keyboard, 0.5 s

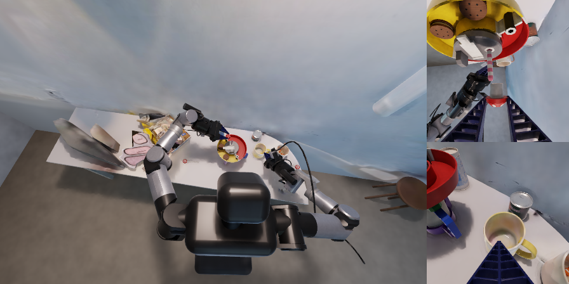R 326 1131 413, -40 50 77, 87 -5 48, 0. L 73 984 471, 76 64 -8, 17 -7 98, 31. Camera 1270, -1 92 40, 100 1 0

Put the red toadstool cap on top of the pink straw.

R> a1 r1 L> d29 r10 s5 k4 q7 l8 x31
